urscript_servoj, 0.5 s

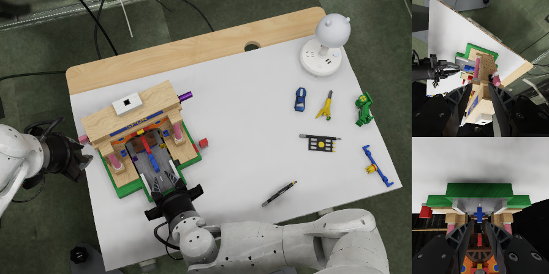R joints -68 -63 2 -88 -129 11 55, 379 -3 99, 85 17 -49, -20 98 0, 25. L joints 43 -34 -32 -101 149 -55 40, 435 140 266, 22 -40 -89, 86 50 -1, 31. Camera 83 -37 1230, 31 -8 -95, -26 -96 0
servoj([-1.1815, -1.0974, 0.0339, -1.5298, -2.2482, 0.1924, 0.9678]) # right
rq_move(174) # right
servoj([0.7518, -0.6002, -0.5569, -1.7636, 2.5945, -0.9634, 0.7001]) # left
rq_move(155) # left

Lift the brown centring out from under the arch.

rq_move(172) # right
servoj([0.8522, -0.5964, -0.4911, -2.0068, 1.6733, -1.0308, -0.4363]) # left
rq_move(118) # left
